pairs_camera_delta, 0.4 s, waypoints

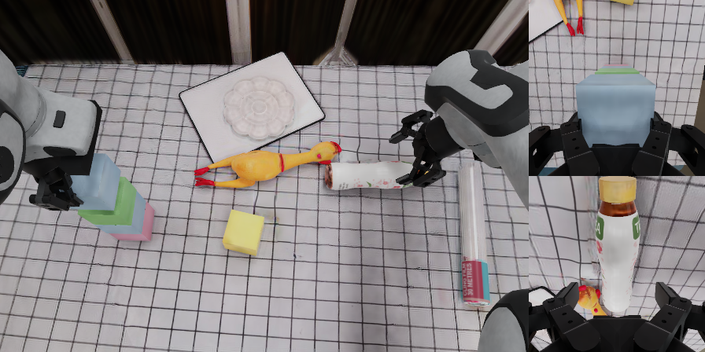R 278 -32 817, -44 34 83, 4 93 -37, 85. L -288 3 608, -1 37 93, -3 93 -37, 61. Camera 857, 1 -36 -93

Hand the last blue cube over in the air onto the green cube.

R: position x=+0 y=-2 z=+6 rotation rx=-0.1 ry=+0.6 rz=-0.6 | L: position x=+0 y=+0 z=+0 rotation rx=+0.1 ry=+0.0 rz=-0.1 grip=-40
